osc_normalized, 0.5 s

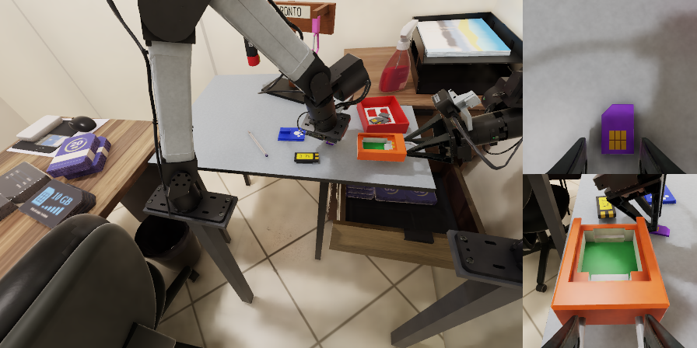R 221 -156 55, -3 91 -41, 100 3 -1, 40. L 279 26 13, 43 -13 -89, -32 -95 -2, 33. Camera -241 4 438, 62 29 -73, 28 -95 -14

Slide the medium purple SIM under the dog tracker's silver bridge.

[0.000, 0.000, 0.000, 0.000, 0.000, 0.000, 1.00, 0.016, -0.009, -0.053, 0.000, 0.000, 0.000, 0.32]
